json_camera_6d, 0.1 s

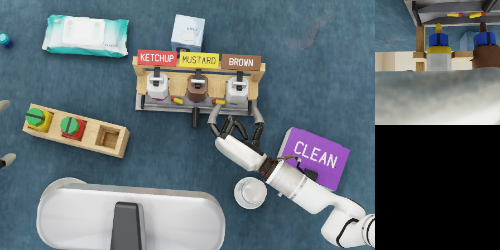R 109 -32 1001, 7 -75 66, -100 -9 0, 68, tips -22 84 132, -32 145 146, -32 81 87, -42 81 67, -56 83 55. L -362 16 925, 44 -30 85, 5 -93 -36, 103, tips -1 69 141, 8 164 142, 18 80 84, 35 78 77, 50 82 63. Camera 1124, 0 -18 -98
{"right": {"position": [0.109, -0.032, 1.001], "rotation": [-0.054, 0.654, 0.755, -0.996, -0.088, 0.005], "gripper": 0.068, "thumb": [-0.022, 0.084, 0.132], "index": [-0.032, 0.145, 0.146], "middle": [-0.032, 0.081, 0.087], "ring": [-0.042, 0.081, 0.067], "little": [-0.056, 0.083, 0.055]}, "left": {"position": [-0.362, 0.016, 0.925], "rotation": [-0.895, -0.200, 0.399, 0.050, -0.933, -0.355], "gripper": 0.103, "thumb": [-0.001, 0.069, 0.141], "index": [0.008, 0.164, 0.142], "middle": [0.018, 0.080, 0.084], "ring": [0.035, 0.078, 0.077], "little": [0.050, 0.082, 0.063]}}

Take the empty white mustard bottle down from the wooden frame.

{"right": {"position": [0.107, -0.033, 1.001], "rotation": [-0.052, 0.652, 0.757, -0.996, -0.086, 0.006], "gripper": 0.065, "thumb": [-0.022, 0.083, 0.133], "index": [-0.032, 0.146, 0.146], "middle": [-0.032, 0.081, 0.087], "ring": [-0.042, 0.081, 0.067], "little": [-0.056, 0.083, 0.055]}, "left": {"position": [-0.362, 0.016, 0.925], "rotation": [-0.895, -0.200, 0.399, 0.050, -0.933, -0.355], "gripper": 0.103, "thumb": [-0.001, 0.069, 0.141], "index": [0.008, 0.164, 0.142], "middle": [0.018, 0.080, 0.084], "ring": [0.035, 0.078, 0.077], "little": [0.050, 0.082, 0.063]}}
